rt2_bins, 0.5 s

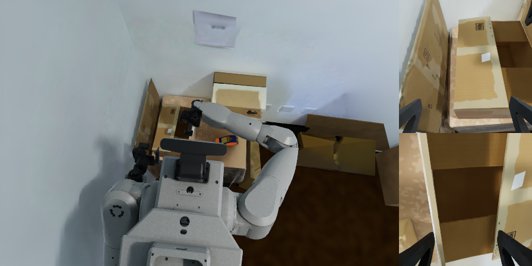R 479 71 236, 1 23 -97, 8 97 23, 64. L 296 254 281, 85 -6 -52, -7 -100 0, 89. Camera -34 -30 1402, 37 2 -93, 9 -100 1

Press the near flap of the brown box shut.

0 132 178 78 90 131 128 69 128 128 128 128 128 128 2
